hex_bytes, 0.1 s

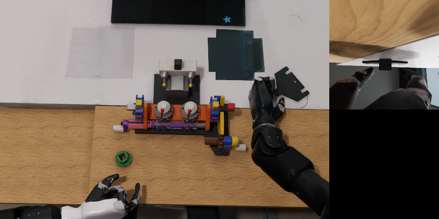R 288 1096 450, 70 53 48, -57 1 82, 41, tips 11 89 164, 11 150 178, -5 100 117, -19 108 113, -38 117 111. L -90 1044 210, 35 31 88, 91 11 -40, 42, tips 10 98 159, 11 163 162, 26 112 111, 34 109 111, 57 108 108. Camera 1117, 0 94 35, 100 0 0

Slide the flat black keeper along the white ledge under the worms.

813807823800800800660800800800800800800800800800800800800800800800800800800800800800436800800800800800800800800800800800800800800800
